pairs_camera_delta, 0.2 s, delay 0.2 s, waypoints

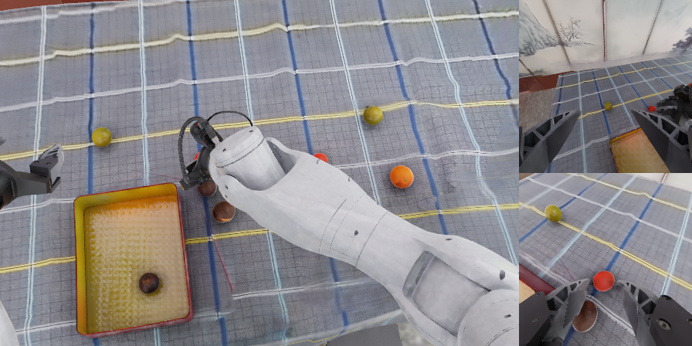R -98 -23 956, -35 -9 93, 79 -55 25, 44. L -332 -38 740, 11 -50 86, 99 14 -5, 79. Camera 901, 0 -40 -92

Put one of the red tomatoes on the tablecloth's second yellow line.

R: position x=-8 y=-3 z=+21 rotation rx=+0.0 ry=+0.3 rz=-0.5 grip=-9
